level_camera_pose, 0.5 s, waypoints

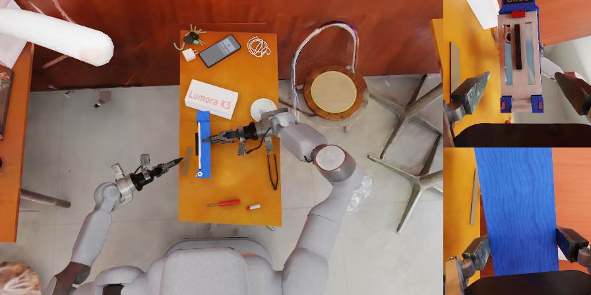R -65 1287 357, -98 5 -20, -2 -98 -18, 82. L -145 1292 296, 89 -2 46, 9 -97 -21, 88. Camera 1391, 0 97 25, 100 0 0
R484822339402505480498402482082 L464823324589498546509403479088

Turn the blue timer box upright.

R483820340402504480500402483041 L468823323590494543502402481088
